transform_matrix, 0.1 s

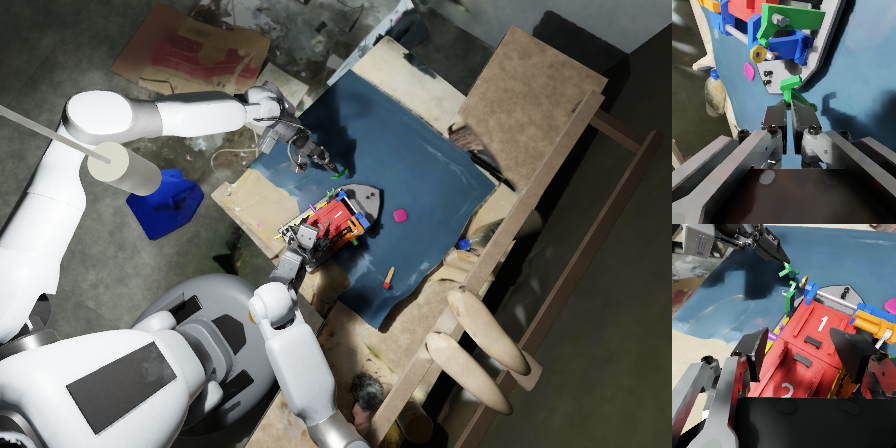R 506 97 127, 67 40 -63, 50 -86 -1, 60. L 639 196 83, 30 -69 -66, -15 65 -75, 8. Camera 463 -40 1087, 8 11 -99, 81 -59 0
right matrix: 0.542 0.504 0.672 0.506 0.311 -0.863 0.397 0.097 0.780 -0.006 -0.625 0.127; gripper: 0.060
left matrix: -0.943 -0.150 0.296 0.639 -0.320 0.646 -0.693 0.196 -0.087 -0.748 -0.658 0.083; gripper: 0.008

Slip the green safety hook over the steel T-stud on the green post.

right matrix: 0.540 0.503 0.675 0.508 0.314 -0.864 0.393 0.096 0.781 0.000 -0.624 0.128
left matrix: -0.914 -0.283 0.290 0.630 -0.404 0.576 -0.710 0.197 0.034 -0.766 -0.641 0.093; gripper: 0.000
